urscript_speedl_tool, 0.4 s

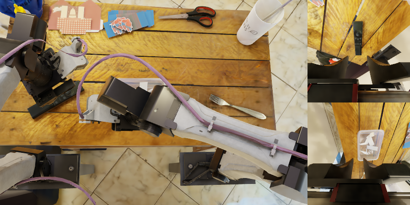R 12 718 135, -28 95 15, 2 -15 99, 34. L -239 738 202, 13 99 8, 55 -1 -84, 64. Camera 846, 7 97 23, 100 -7 0

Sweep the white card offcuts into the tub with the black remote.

halt
